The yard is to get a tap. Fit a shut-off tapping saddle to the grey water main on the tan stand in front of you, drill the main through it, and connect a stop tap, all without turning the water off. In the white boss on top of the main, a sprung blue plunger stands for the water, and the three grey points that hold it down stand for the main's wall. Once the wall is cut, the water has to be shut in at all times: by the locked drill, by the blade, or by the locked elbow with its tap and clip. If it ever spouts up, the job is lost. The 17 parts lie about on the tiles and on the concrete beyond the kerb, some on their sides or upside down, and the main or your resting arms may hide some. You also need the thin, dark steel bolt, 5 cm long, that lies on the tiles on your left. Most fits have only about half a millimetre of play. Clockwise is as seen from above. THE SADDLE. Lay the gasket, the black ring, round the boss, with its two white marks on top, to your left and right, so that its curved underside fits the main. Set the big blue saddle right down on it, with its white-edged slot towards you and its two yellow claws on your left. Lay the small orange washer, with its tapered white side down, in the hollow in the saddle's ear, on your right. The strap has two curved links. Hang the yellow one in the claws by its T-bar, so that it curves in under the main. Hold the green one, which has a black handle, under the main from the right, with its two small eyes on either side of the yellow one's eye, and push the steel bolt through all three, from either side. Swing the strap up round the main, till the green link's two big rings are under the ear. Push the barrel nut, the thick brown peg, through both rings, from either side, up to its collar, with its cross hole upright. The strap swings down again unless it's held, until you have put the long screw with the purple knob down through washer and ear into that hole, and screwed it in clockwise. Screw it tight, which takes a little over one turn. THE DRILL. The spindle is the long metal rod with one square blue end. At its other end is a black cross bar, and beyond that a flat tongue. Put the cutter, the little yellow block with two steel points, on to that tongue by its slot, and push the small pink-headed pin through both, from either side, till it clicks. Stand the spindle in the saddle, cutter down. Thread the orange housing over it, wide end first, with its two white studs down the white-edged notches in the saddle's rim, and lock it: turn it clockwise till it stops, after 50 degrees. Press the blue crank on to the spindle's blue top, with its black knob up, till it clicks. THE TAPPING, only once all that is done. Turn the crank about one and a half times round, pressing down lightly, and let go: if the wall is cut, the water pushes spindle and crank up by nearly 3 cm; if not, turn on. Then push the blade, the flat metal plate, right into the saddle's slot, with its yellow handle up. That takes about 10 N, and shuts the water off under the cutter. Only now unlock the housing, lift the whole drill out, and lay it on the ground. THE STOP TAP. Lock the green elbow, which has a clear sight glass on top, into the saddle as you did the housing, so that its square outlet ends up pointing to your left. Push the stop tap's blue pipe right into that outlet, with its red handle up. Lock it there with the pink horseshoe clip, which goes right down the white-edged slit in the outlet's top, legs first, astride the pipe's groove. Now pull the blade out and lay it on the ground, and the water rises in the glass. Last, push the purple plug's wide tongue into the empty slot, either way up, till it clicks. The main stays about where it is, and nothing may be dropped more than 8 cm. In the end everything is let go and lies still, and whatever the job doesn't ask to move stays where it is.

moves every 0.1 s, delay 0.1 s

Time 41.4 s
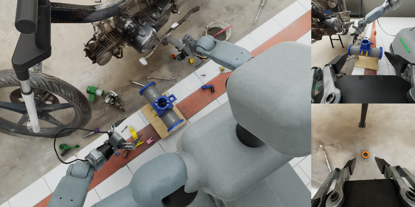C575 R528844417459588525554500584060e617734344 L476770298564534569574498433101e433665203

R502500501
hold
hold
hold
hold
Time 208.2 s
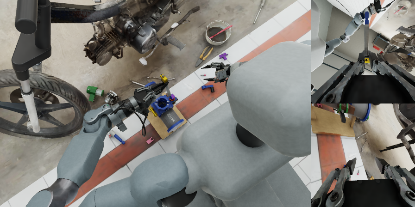C575 R561811375429569515474454585059e662682356 L509726332585500553454550573012e428677217

R529550525473519484500
R526545525476517486500
R525541525479516488500
R515523517489509493500e490517501
R508508511499503497500e499507497
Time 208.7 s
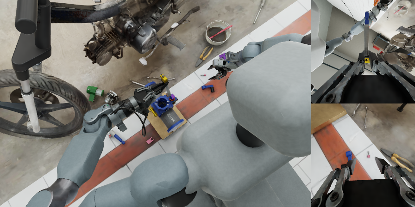C575 R573833383450587497497501600059e655692360 L509726332585500553454550573012e428677217

R503502503
R503502500
hold
hold
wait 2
R498508501500498499472
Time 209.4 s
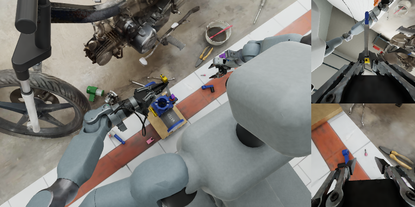C575 R574834384451587498499502600059e654694360 L509726332585500553454550573012e428677217

R495514502500496499472
R493514502500496499480
R496511503500497499495
R498507502
R498506501
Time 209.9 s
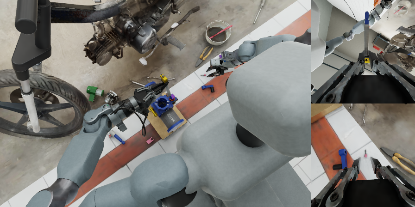C575 R572839385453588495494502600032e650698361 L509726332585500553454550573012e428677217

R498506500
R497507500
R497507500
R498506499
R499505498500499500492
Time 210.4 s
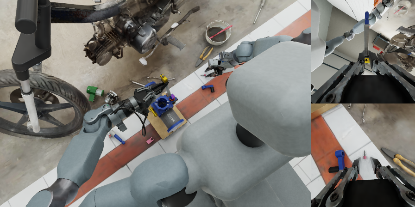C575 R570842385453588495493502600032e648700361 L509726332585500553454550573012e428677217

R500504499500499500492
R500503499499500500470
R500502499499500500474
R500501499500500500485
R500500500500500500492
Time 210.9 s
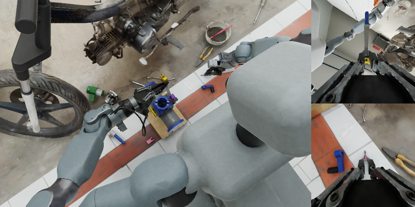C575 R570843385453588495493502600009e647701361 L509726332585500553454550573012e428678217

R500500499500500500492
R500500499500500500492
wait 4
R503489499 L500499501499491492490
R504477500 L500499501498482483490
R502464500503498501491 L503503494496481479490
R498457498506497503491 L502503493497482479490
